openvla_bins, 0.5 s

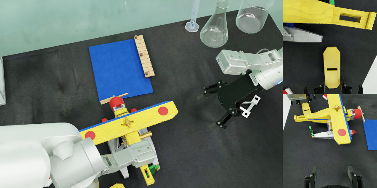R 157 38 810, -69 52 50, -27 -83 49, 69. L -107 245 774, 0 53 85, 54 72 -44, 33. Camera 821, 0 -53 -85

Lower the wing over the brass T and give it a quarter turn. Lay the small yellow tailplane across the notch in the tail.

128 128 128 128 128 128 255 130 123 119 129 131 129 1
